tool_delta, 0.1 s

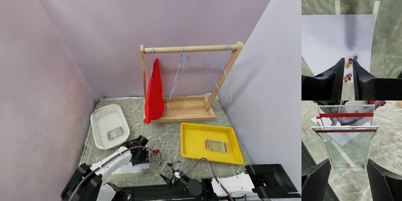R 56 784 163, -79 19 58, 59 -2 81, 66. L -107 852 229, 21 98 6, 9 4 -100, 14. Camera 893, -2 75 66, 100 3 0

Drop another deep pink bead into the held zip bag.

R500500500500500500488 L492514507494499502499
